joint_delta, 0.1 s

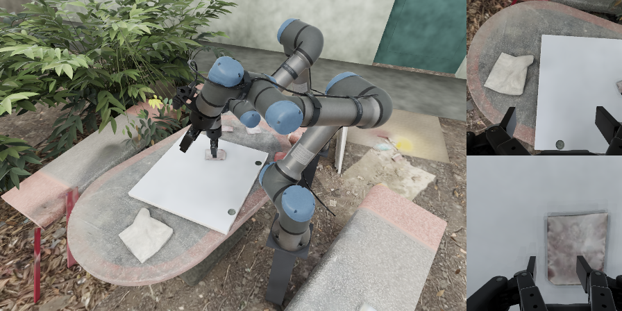R joints -40 -109 -108 -53 90 29, 451 33 68, 0 0 -100, 35 -94 0, 47. L joints -46 -55 -110 -86 70 39, 377 365 415, 47 -2 -88, 1 -100 3, 88. Camera -5 951 982, 27 -69 -67, -93 -36 0

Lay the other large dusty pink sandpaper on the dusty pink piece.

R498514500485499498514
